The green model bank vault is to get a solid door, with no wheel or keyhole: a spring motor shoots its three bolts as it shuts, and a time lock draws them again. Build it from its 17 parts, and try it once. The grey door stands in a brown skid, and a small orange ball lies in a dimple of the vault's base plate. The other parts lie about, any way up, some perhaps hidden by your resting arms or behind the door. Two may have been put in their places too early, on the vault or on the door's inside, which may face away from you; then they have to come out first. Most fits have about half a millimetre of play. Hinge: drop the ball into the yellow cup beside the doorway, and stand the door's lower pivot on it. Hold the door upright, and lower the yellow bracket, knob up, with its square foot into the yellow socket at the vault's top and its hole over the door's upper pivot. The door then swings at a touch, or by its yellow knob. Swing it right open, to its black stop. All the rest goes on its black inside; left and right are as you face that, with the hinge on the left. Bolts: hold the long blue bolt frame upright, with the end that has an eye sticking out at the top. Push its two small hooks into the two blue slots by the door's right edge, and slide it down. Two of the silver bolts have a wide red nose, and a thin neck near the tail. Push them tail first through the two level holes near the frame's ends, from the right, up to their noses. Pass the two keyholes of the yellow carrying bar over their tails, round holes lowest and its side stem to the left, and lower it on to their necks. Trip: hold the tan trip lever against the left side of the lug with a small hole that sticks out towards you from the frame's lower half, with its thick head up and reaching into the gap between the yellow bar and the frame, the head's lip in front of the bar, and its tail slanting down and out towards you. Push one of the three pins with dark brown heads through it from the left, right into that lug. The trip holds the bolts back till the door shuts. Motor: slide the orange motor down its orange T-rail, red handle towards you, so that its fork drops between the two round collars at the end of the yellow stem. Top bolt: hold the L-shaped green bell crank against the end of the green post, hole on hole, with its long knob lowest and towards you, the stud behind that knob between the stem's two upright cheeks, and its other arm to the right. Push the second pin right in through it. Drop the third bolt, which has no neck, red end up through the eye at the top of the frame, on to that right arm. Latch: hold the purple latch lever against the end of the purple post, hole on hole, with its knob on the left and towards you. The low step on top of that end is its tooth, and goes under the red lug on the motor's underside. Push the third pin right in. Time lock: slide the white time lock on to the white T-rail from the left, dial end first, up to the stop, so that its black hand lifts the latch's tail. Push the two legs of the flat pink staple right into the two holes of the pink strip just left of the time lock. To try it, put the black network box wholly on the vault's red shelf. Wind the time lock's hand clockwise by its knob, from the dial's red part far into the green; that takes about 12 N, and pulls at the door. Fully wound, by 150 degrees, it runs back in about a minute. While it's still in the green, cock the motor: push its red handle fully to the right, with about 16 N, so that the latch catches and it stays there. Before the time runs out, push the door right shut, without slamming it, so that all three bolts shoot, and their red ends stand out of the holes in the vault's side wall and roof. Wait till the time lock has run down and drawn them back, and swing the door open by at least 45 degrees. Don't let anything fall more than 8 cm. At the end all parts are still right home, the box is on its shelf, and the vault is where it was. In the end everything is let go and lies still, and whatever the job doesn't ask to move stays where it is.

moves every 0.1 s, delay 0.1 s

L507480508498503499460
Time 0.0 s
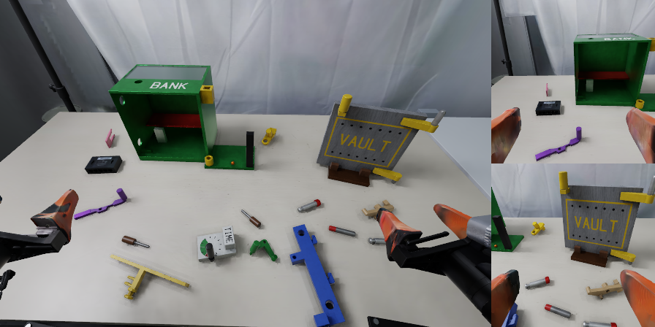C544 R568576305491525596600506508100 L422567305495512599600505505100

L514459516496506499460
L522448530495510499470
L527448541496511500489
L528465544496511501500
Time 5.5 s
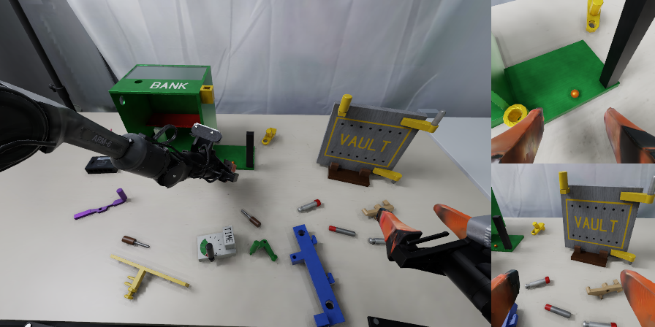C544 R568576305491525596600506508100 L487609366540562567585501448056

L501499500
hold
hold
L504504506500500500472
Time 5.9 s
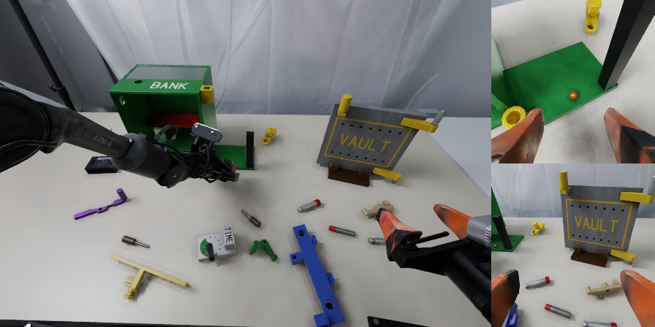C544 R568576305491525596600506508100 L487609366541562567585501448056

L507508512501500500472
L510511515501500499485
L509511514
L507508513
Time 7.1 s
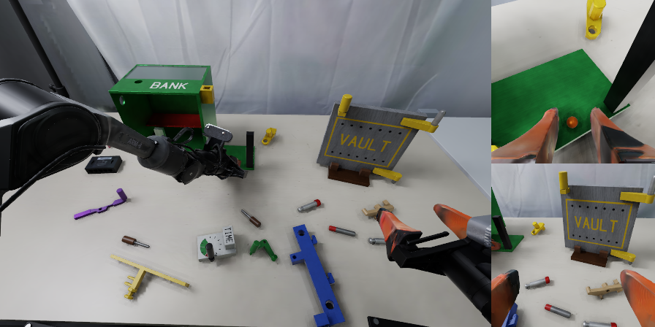C544 R568576305491525596600506508100 L493615374542560568585500447028

L500503501
L499502500
L499501500
L498502500
L498502499
L498502499
L498502499
L498502499
L498502499
L498502499
L498502499
L498501500
L497502500500499501500
L495503500
L495503500
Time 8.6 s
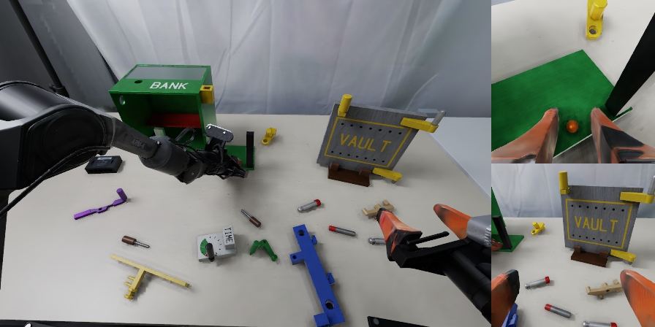C544 R568576305491525596600506508100 L493616375542560568585500447028

L496502499
L497502499
L497502499
L497502499
L497502499
L497502499
L497502499
L498501500
hold
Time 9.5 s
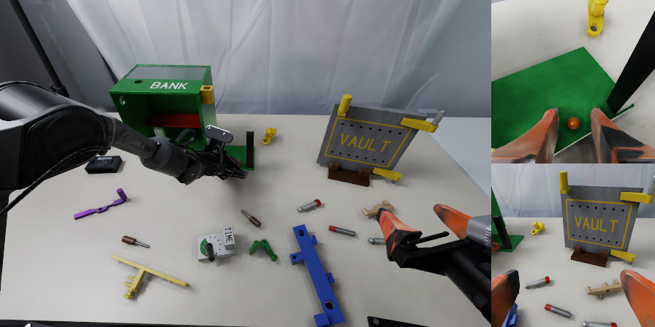C544 R568576305491525596600506508100 L493617375541561568585501447028

hold
L499500501500499500472
L499500501500499500472
L499500500500499500487
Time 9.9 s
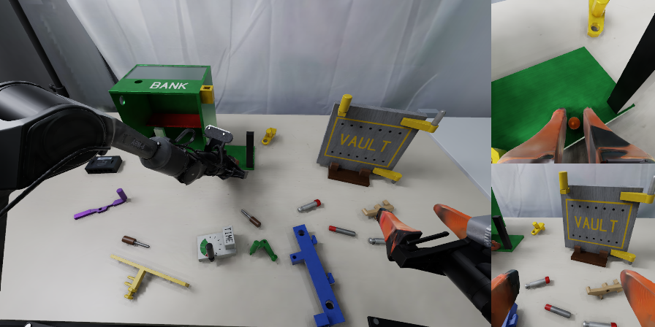C544 R568576305491525596600506508100 L493616375541561568585501448012

L500500500500500500492
L500501500499500500492
L500500500499500500492
hold
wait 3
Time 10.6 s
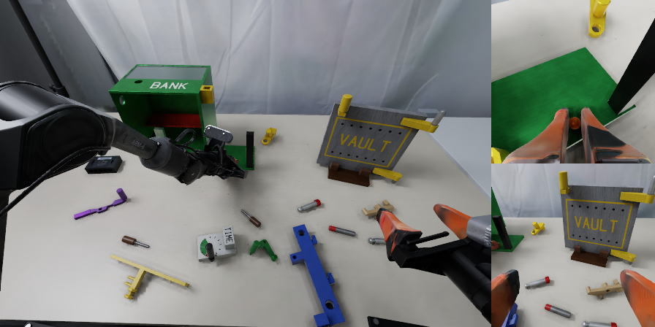C544 R568576305491525596600506508100 L493616375541561568585501448009

L498482497501499499492
L496463495503499498492
L488461490506494497492
L482466486508490497492
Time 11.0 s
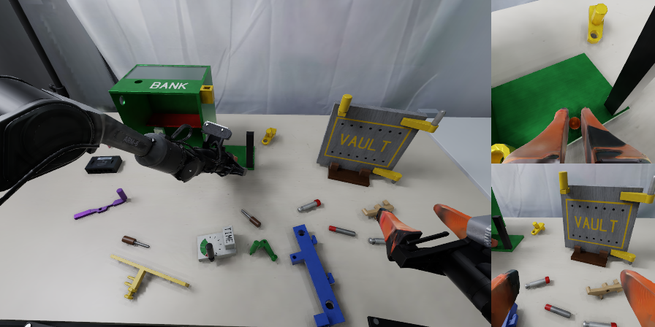C544 R568576305491525596600506508100 L492609374541558570586500449009

L475481488506485499492
L473488492505482500492
L474493498504480500492
L475496502503480500492
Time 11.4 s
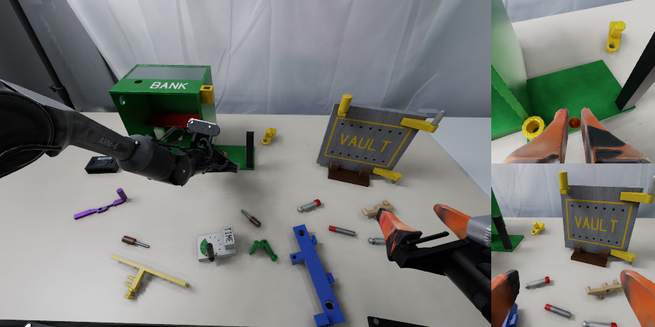C544 R568576305491525596600506508100 L483605370527555579594502467009

L481497503502485500492
L485499504501487500492
L489501505501488500492
L491502506501489500492
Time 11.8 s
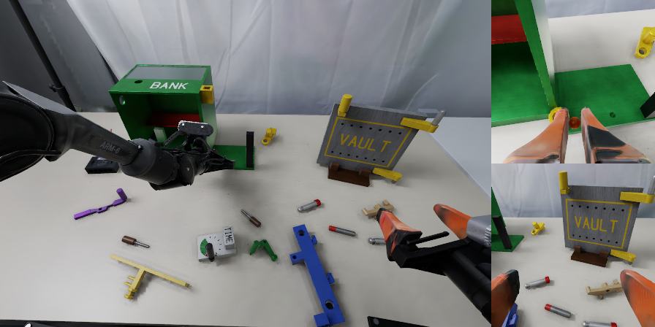C544 R568576305491525596600506508100 L478606371515555582598501481009

L493502507501490500492
L495500505501494501492
L497500506501495500492
L498500507502494500492
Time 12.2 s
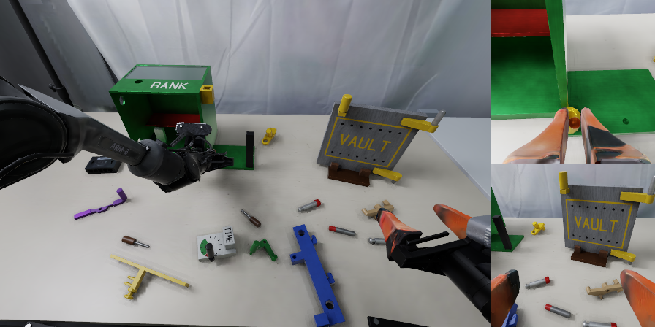C544 R568576305491525596600506508100 L475607373507556583600500491009

L498501508502493500492
L498501507501494500492
L499499504501497500492
L500498502
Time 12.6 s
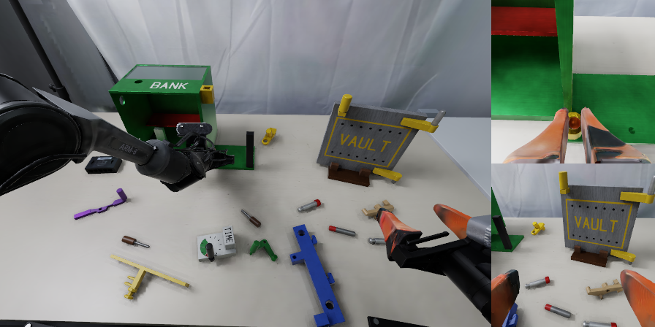C544 R568576305491525596600506508100 L474608375502555583600499498009

L500498501
L501498501
L501498501
L501498501
L501498501
L501498501
L501498501
L501498501
L501498501
L501498501
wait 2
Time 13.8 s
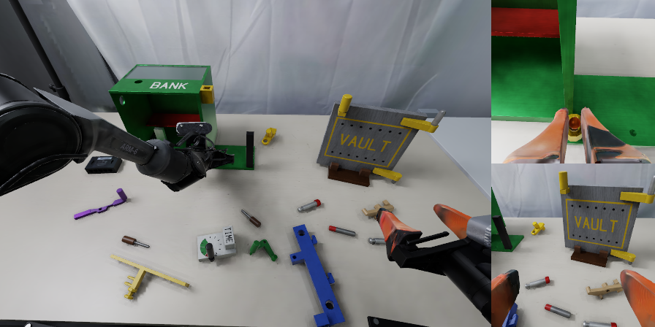C544 R568576305491525596600506508100 L474607375502555584600499498009

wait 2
L500503501
L500506501500500502492
L500506501
L501503501
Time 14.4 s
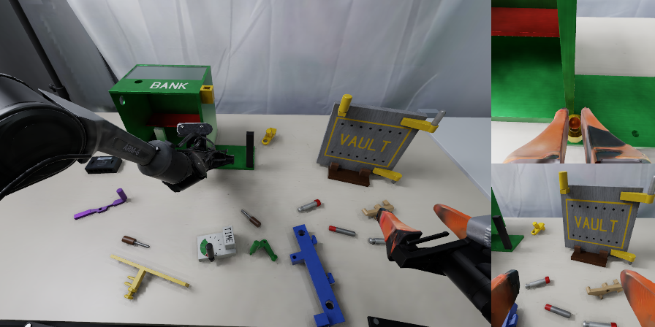C544 R568576305491525596600506508100 L474609375501555584600501498009

hold
hold
hold
hold
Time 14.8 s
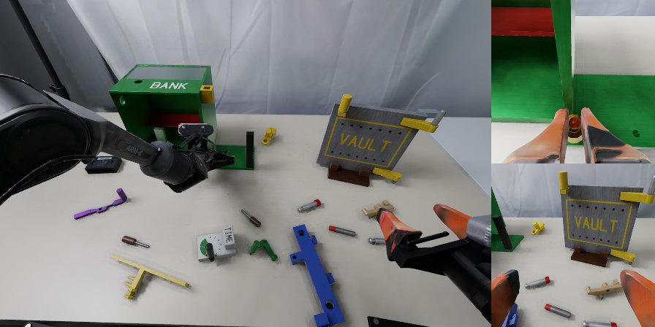C544 R568576305491525596600506508100 L474609376501554584600501498009

L498501500500499499492
L495502500499498498492
L496501500
L498501499
L497502499
L497501499
L498501499
L498501499
L497502499
L498501499
L498501499
L498501499
L498501499
L498501499
L498502499
L497502499
L497502498
L497502498
L498502498
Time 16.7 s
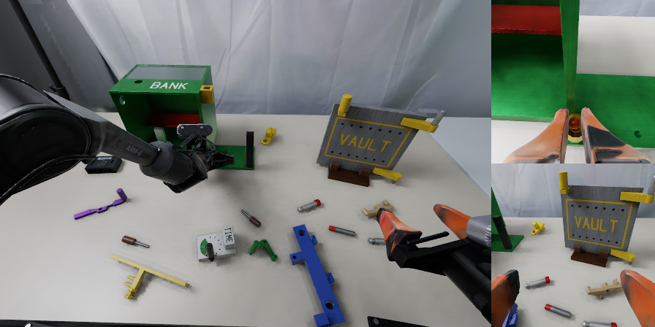C544 R568576305491525596600506508100 L474609375501555584600500499009

hold
hold
hold
hold
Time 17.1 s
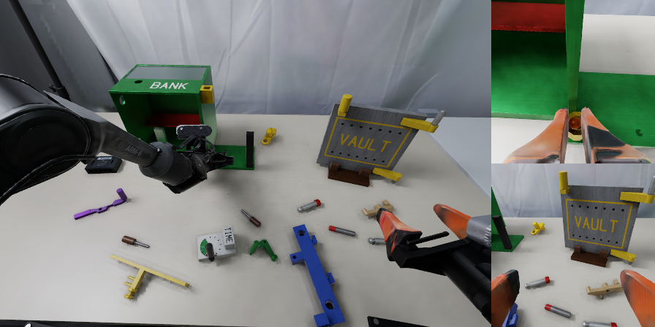C544 R568576305491525596600506508100 L473610375501555583600500499009

hold
hold
hold
hold
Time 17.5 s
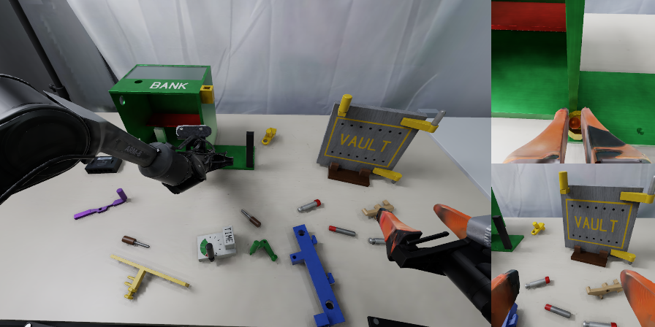C544 R568576305491525596600506508100 L473610375501555583600500499009

L501499500500500500514
L501499500500500500508
hold
hold
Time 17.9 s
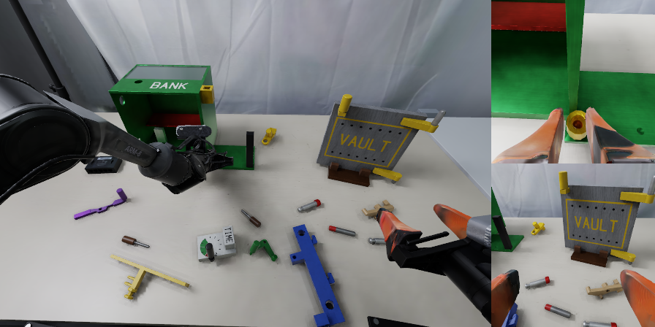C544 R568576305491525596600506508100 L473610375501555583600500499018

hold
hold
hold
hold
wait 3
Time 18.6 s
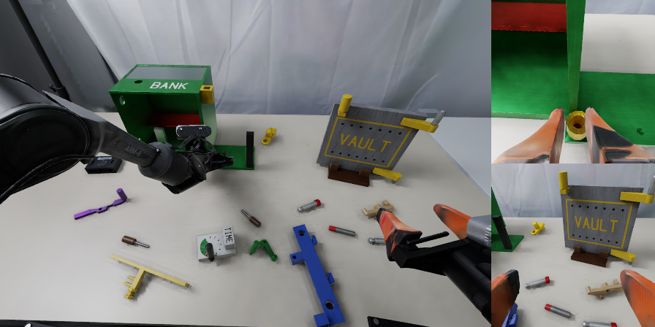C544 R568576305491525596600506508100 L473610375501555583600500499017

hold
hold
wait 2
R496482506496497494500 L502484486500501499540
R492463512493493487500 L503468471500502499540
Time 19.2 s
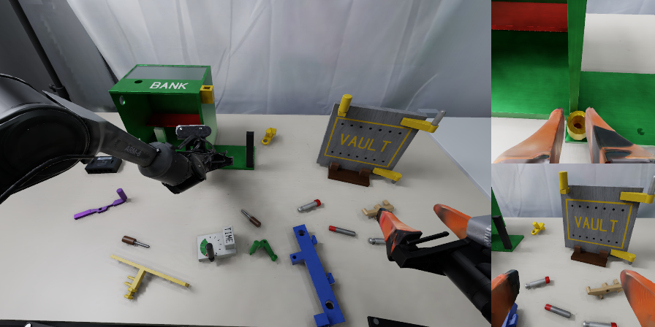C544 R568576305491527596600505508100 L473608375501555584600500499031

R486449524492489482500 L506452474501506494540
R482447532492487481500 L509446485502509491540
R481455543492487480500 L509443491502512489537
R482461549492487480500 L507443491503513489520
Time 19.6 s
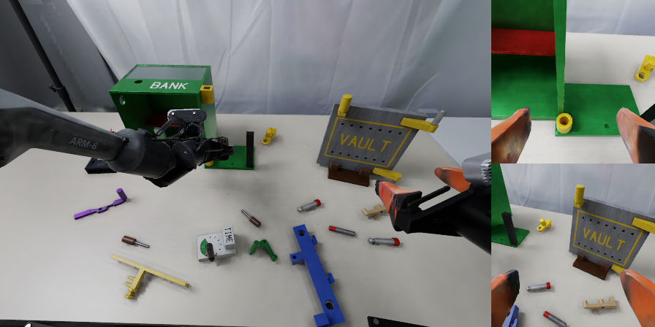C544 R563561312486538592598490519100 L477592368511552585599492492087

R482472548493488483500 L503452488502511492506
R482480545494489487500 L500460487501510495500
R484486541494491489500 L497466486501509497500
R488490529496493492500 L497479490500506498500
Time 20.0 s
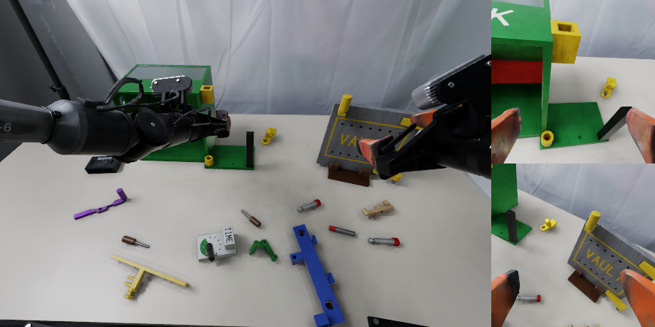C544 R557552329482549585590473535100 L479571365529546584596482477099

R487494530497493493500 L494480488500505499500
R485497534497492492500 L492478485500505500500
R483497540496491491500 L490473482500506500500
R487497530497493494500 L492481487500505500500
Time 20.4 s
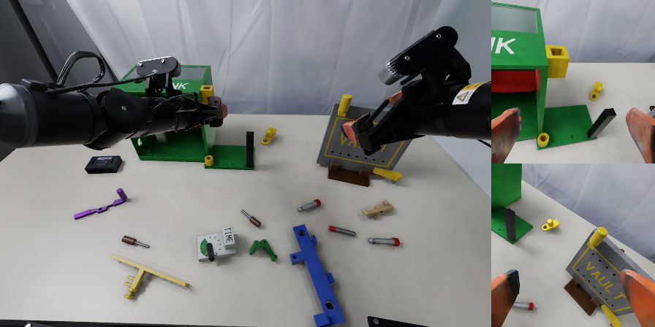C544 R553552340480556581584467544100 L477562361535544583594480471099

R487501529497493494500 L490483485501504502500
R486503532497492494500 L487481482501504503500
R483505539497491493500 L485476479501504503500
R486504529498493494500 L488483484500503502500
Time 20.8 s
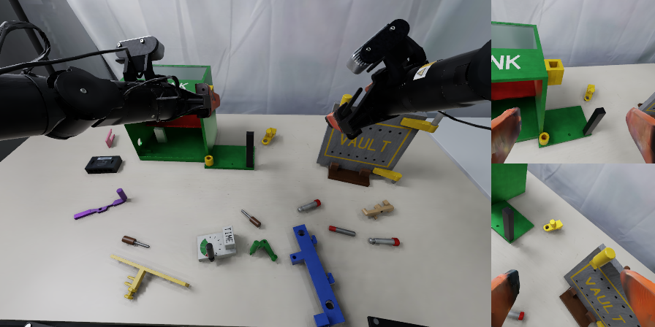C544 R549554351477561576577464552100 L474553355539542582592482465099

R486506528498493495500 L485487483500501503500
R485509531498493494500 L482487480500501504500
R483513537498491493500 L477483476500500505500
R487510527498493495500 L482489483499500504500
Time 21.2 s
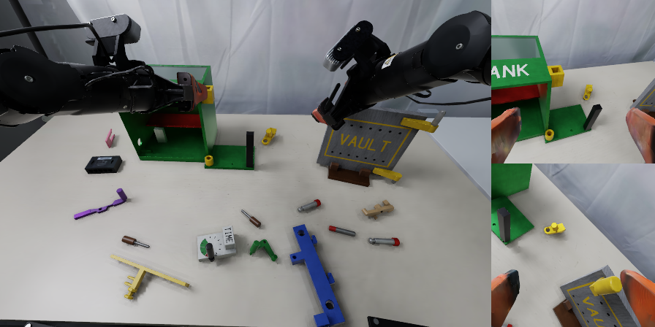C544 R544558362476565572570460559100 L470545348540541582591486462099

R487512526498493495500 L480492482499499504500
R485514528498493495500 L477492480499498505500
R483518533498492495500 L473489476500497506500
R486514524499494496500 L479494483499497505500
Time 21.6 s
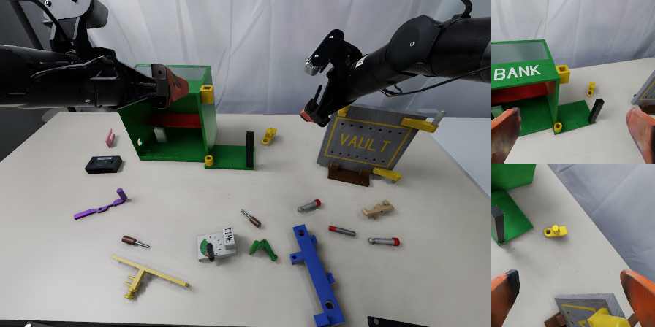C544 R541563370475568569564459565100 L464541342538542582592489462099

R487516523498493496500 L477497483499496505500
R485519525498493496500 L474497481499495506500
R483523529498492495500 L469495476499494507500
R487518521499493496500 L476498483499495505500
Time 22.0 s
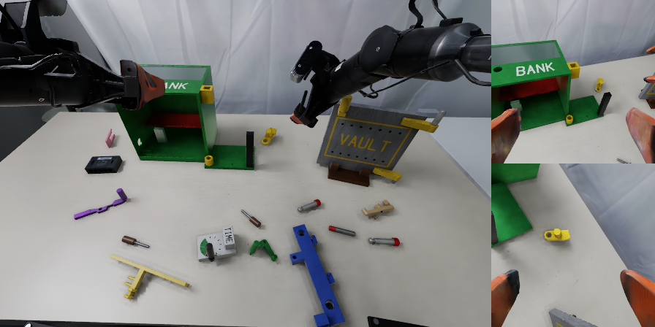C544 R536571379473572564556457571100 L456536334532543584594496466099

R487520519499493496500 L475500483499494505500
R486522521499493496500 L472501481499492505500
R484527525498492496500 L467500477499491506500
R487520518498494497500 L474501484499493505500
